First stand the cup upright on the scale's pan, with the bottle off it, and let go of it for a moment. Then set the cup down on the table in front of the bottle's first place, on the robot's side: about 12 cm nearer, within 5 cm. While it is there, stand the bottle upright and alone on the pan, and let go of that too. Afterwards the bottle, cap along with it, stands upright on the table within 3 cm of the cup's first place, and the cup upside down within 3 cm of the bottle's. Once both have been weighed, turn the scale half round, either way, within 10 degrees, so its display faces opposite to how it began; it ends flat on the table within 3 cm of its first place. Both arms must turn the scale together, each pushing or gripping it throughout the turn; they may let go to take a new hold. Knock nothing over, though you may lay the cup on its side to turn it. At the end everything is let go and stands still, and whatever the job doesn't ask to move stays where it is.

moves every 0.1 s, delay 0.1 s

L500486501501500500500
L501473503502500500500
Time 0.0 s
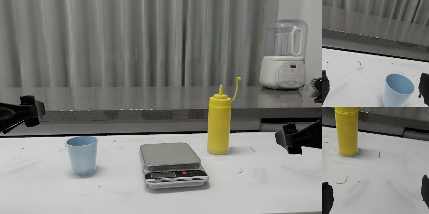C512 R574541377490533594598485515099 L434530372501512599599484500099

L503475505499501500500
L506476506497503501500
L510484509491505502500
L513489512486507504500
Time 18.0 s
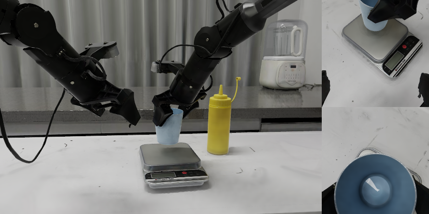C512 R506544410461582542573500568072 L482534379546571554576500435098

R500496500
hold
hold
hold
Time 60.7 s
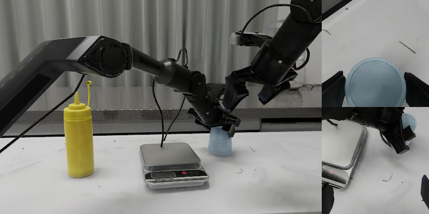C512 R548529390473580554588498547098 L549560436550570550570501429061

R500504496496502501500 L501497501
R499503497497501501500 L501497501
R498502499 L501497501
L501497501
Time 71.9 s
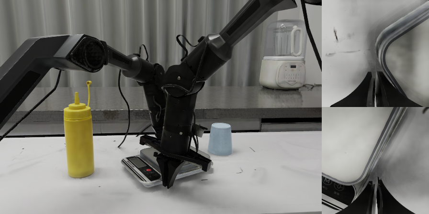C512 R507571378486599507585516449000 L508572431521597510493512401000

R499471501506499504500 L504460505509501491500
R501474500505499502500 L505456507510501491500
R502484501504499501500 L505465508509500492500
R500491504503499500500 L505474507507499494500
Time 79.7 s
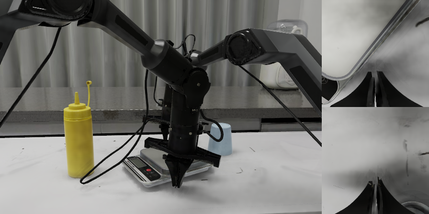C512 R507572432487599505599513500000 L512572379492599510592511462000

R503503493 L494499512
R504506493500502499500 L493498512501501500500
R506508492499503498500 L493499510501502500500
R510509492497506497500 L490498510501506500500
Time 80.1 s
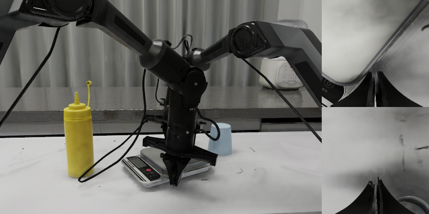C512 R507571431485599507599515500000 L511572381492599510591511460000

R513509491495509496500 L487498510501508500500
R517510490494511495500 L486498511501510499500
R519511489493511494500 L487497512502511499500
R521512487493511493500 L488497512502511499500
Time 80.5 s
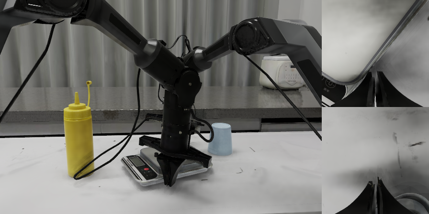C512 R509570431486599509598515492000 L507572380492599509586511450000

R523513486492512493500 L488498513502511499500
R524514484492512493500 L488498514503511499500
R524514483491512493500 L489498514503512499500
R524515482491512492500 L491497515503512498500
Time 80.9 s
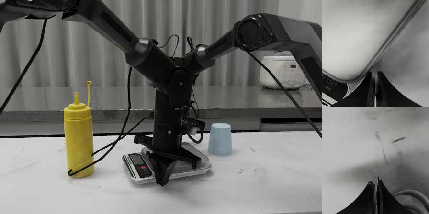C512 R512569431488599509597514481000 L504572381492599509579512440000

R523515482491511492500 L492497516503512498500
R523515480491511492500 L492497516503512498500
R523516479491511493500 L493497516504512497500
R522516478491511493500 L494497517504511497500
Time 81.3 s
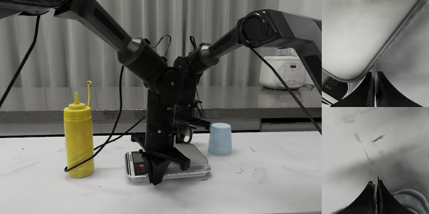C512 R517569430491599508594511467000 L499572382493599509568512428000

R521515478491511493500 L495497518504511497500
R520515477491511493500 L496496518504512497500
R519516476491511494500 L497496519504512497500
R518516476492511494500 L498496519504512496500
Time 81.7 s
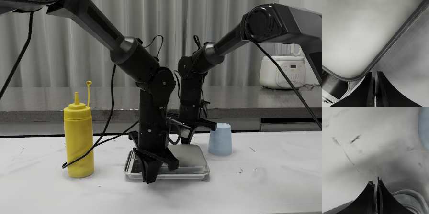C512 R521569427494600507589509455000 L496572383493599510558512419000

R517515476492511494500 L499496519504512496500
R515515476492511494500 L500496520504511496500
R514515475492510495500 L501496520504511496500
R513514475492510495500 L502496520505511495500
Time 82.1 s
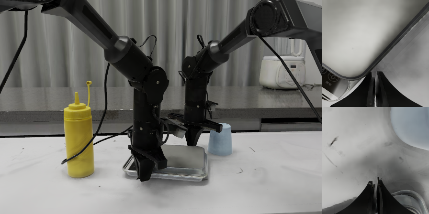C512 R525569424497600506583506445000 L493572385494599510546512412000

R512514475492510496500 L503496520505511495500
R510514477493509496500 L504496519505510494500
R508514478493508496500 L506496519505508494500
R507514483494505496500 L507496515505505494500
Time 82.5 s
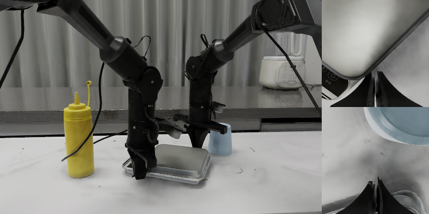C512 R528569421498600505577505436000 L490572388495599511534512407000

R506513486494503496500 L508496512504502494500
R506512491494501497500 L508497508504500494500
R507512494494501497500 L506497506504499494500
R509511496494501496500 L505498503504499494500
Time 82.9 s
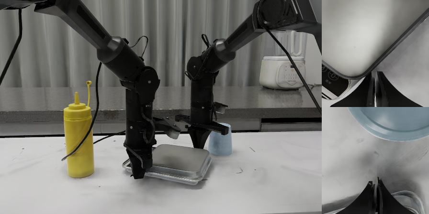C512 R529569420498600504575504434000 L489572388495599511530512405000

R508511497495501496500 L504498503503499495500
R509510499495500497500 L503499500502499496500
R510510502496500497500 L502499499502499497500
R509510503496500497500 L502499499502498497500
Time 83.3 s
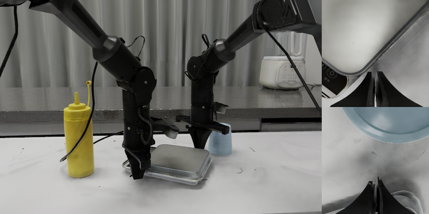C512 R530569419499600502575502434000 L489572387498599513530513405000

R507509502497500497500 L504499501502498497500
R506510500497500497500 L505499503502498497500
R506510499497500497500 L506499504502499497500
R506510499497500497500 L506499504502499497500
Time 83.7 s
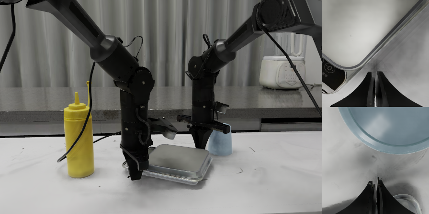C512 R530569420499600502575502434000 L488572387497599513531513406000

R506510499497500497500 L506499503502499497500
R505508499498500498500 L505499503501499497500
R504504500 L503499501
R503501501 L502499501
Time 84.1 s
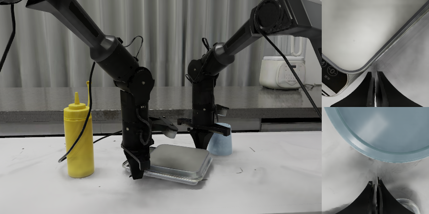C512 R531571420500600499574499433000 L489572388499599515532514406000

R502501500
hold
hold
hold
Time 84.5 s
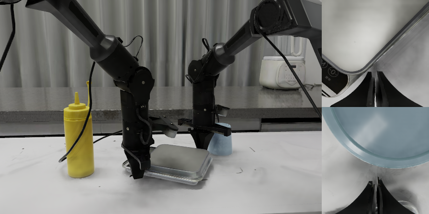C512 R532572420501600500575499433000 L489572388500599515532514406000

hold
R498500499 L504501499
R496500499 L507501499
R493501497 L510501500
R491501495500499499500 L512501501
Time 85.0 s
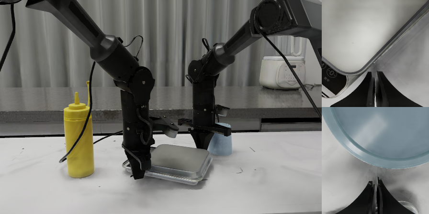C512 R532572420501600500575499433000 L490571388500599515531514406000

R491502493500500499500 L510501504
R491503491 L508501507499500501500
R496503488500504501500 L505500510499503500500
R497503485500506503500 L504500513501506500500
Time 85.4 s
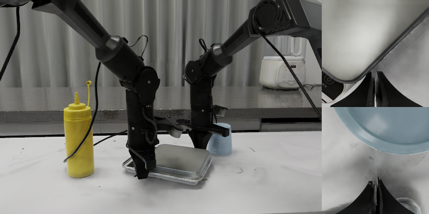C512 R530572420502600500575498434000 L492572388499599514531513406000

R499503481500509504500 L502499515502509499500
R500503479499510504500 L501499517502510499500
R500504478498511504500 L500499519503511499500
R499504478498511504500 L501500519503511498500
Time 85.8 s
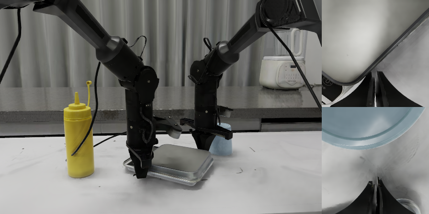C512 R532572417500600505570503428000 L491572389499599512522512403000

R498504477498511505500 L501500519503511498500
R497504476497511505500 L502500519503511498500
R496504476497511505500 L503500519503511498500
R496504477497512505500 L504499519503510498500
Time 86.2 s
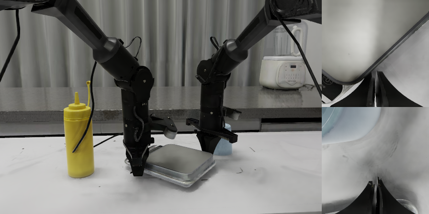C512 R535571413497600506562506422000 L489572392500599512509512401000

R494504478497512505500 L505499519504510498500
R493504478497512506500 L505499519504510497500
R492504478497512506500 L506499519504511497500
R492503478497511506500 L507498520504511497500
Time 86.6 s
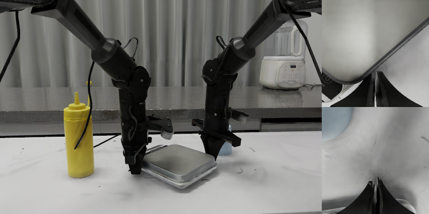C512 R536571409495600506554508416000 L487572395501599512499512401000

R491503478497511506500 L508498520504511497500
R490503479497511506500 L508498519504511497500
R488504480498512506500 L509498518504511497500
R487504480498512506500 L509498518504511497500
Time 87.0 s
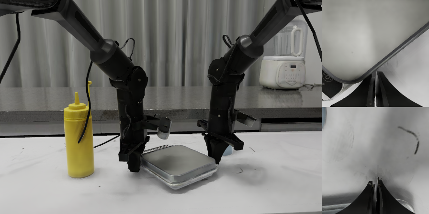C512 R537571404492600506544509410000 L486572398502599512485512402000

R486503480497511505500 L510498518504511497500
R486503481497511505500 L510498517504511496500
R485503481497511506500 L511498517504510496500
R484504481497511506500 L511498516504510496500
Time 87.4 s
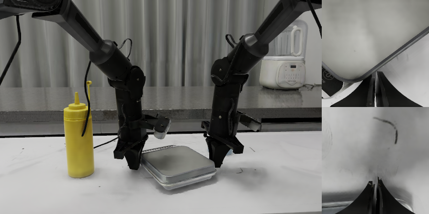C512 R536571399490599506532508406000 L486572402504599513472513405000

R483504481497511506500 L512498516504510497500
R483505481497511506500 L513498516504511497500
R483505483497510506500 L514498514503510497500
R483504487497509505500 L513498512503508496500
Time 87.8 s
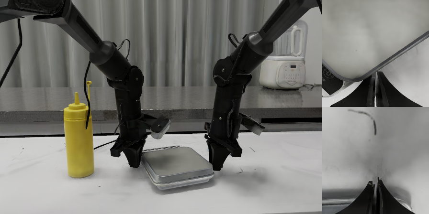C512 R535570395488599505521508403000 L486573405506599513460515409000

R485504491498507504500 L511498509502505496500
R488503493498505504500 L509497506502502496500
R493502494499503504500 L505494505503500496500
R497501495499502503500 L500492504503500496500
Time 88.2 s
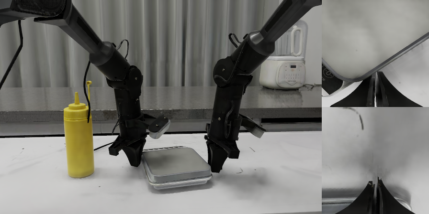C512 R534570393487599505515507401000 L486573407507599513455515412000

R500491496499502503500 L497481503505500495500
R503482498 L495472502506499494500
R504477498 L494469501506499494500
R503477499 L494472501506499495500
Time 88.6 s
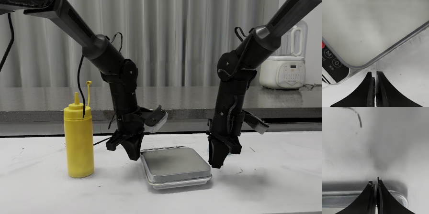C512 R535566392485599506515508401000 L485567407512598518455521413000

R500486500 L497482501504499496500
R498495500 L499491502502499498500
R497501500 L500497502
R497502500 L501498502
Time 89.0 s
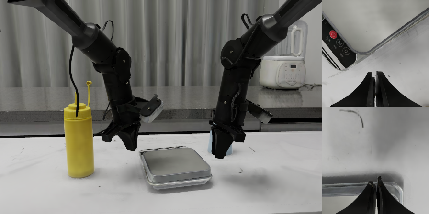C512 R536561392484599505514508401000 L484562407514597522455526414000

R497502501 L501498502
R497502501 L501498502
R497502501 L501498502
R497502500 L501498502
R498502500 L501498501
R499502500 L501498501
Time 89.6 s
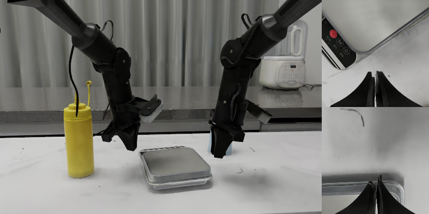C512 R536561392484599505514507401000 L484562407514597522456526414000

L501499501
hold
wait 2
R502491496500500500514 L498491497501500499514
R505483492501500500506 L495483493503500498506
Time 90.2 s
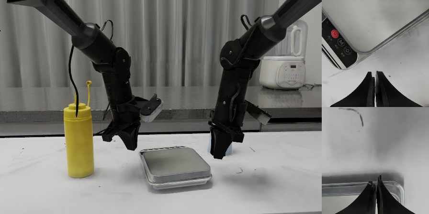C512 R536561392484599505514507401002 L484561407515596522456527414002

R508472488502500501512 L492475488502500498511
R510465485503500502509 L488473483501500499509
R512466484504500502525 L487476481499500501525
R512470483504500503519 L486479479497500502519
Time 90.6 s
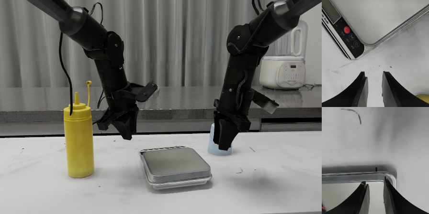C512 R537552389482598507514510401020 L482551405518594527458533415020

R513474482504500503528 L486482479496500503528
R513477482504500503520 L485484479496501503520
R512479481505500503528 L485484479496500503528
R511480481505500503520 L485485479496501503519
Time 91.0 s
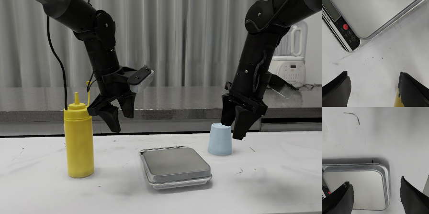C512 R542543384478597513513516402057 L479543399518595527458532415057

R511482481505500503528 L485486478496501504527
R511483481505500503519 L485487479496501504518
R509488484504500502518 L486491482496500504518
R507492487503500502510 L488494485496500504510
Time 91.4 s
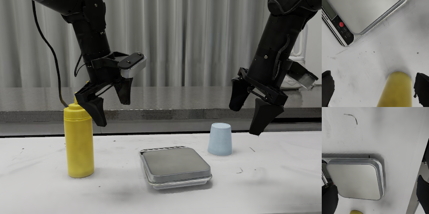C512 R545535378474595519512523403091 L476535393518595525458531415091

R503498493501500501505 L492500491496500503505
R501501497 L494504495497501503500
R500503500 L496506498498501503500
R500504501 L498506499498501503500
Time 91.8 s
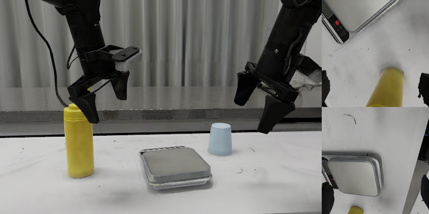C512 R547533375473594521512525404098 L474533390517595525458529414098

R499504501 L498507499497501503500
R499504501 L498507499497501503500
R499503502 L498507499498501503500
R499502502 L499506500
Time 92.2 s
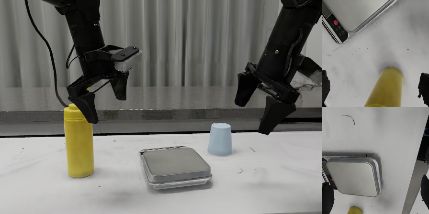C512 R547533375473594521512525404098 L473533390516596524458528414098

R499501502 L499504500
R499502502 L500503500
R499501502
hold
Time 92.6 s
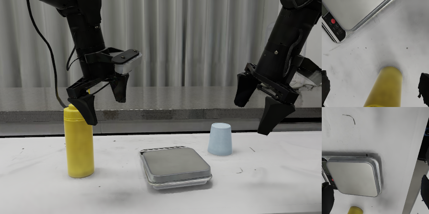C512 R547534375473594521512525404098 L473534390515596523457527414098

hold
hold
hold
hold
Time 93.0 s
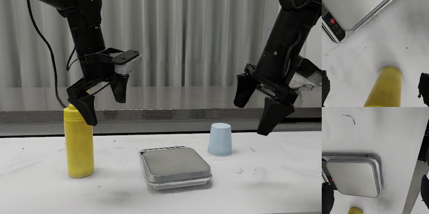C512 R547534375473594521512524404098 L473534390515596523457527414098

hold
hold
hold
hold
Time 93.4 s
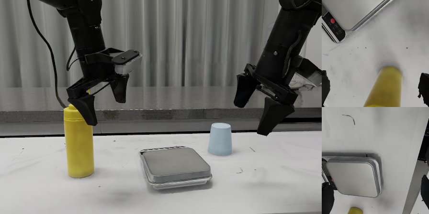C512 R547534375473594521512524404098 L473534390515596523457527414098

hold
hold
hold
hold
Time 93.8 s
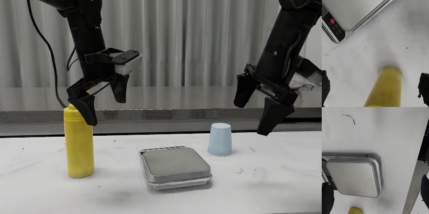C512 R547534375473594521512524404098 L473534390515596523457527414098

done
